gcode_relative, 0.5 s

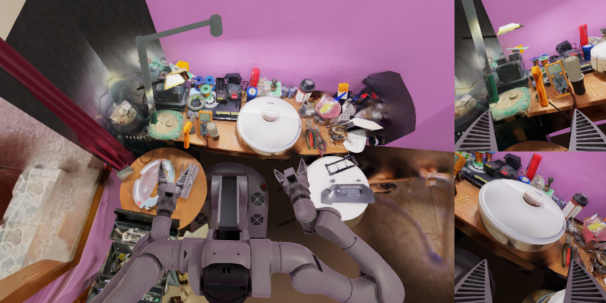R 370 -277 365, 76 -1 -65, 30 -88 37, 119. L 369 256 341, 94 -1 -34, -12 -95 -29, 119. Camera 41 -7 1407, 36 1 -93, 2 -100 -1

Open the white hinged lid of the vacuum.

T1 G91 G1 X16.1 Y-0.1 Z-0.6 A-5.4 B-1.2 C7.0 S103.4
T2 G91 G1 X-12.9 Y9.5 Z-38.7 A-4.9 B7.0 C-2.4 S104.8
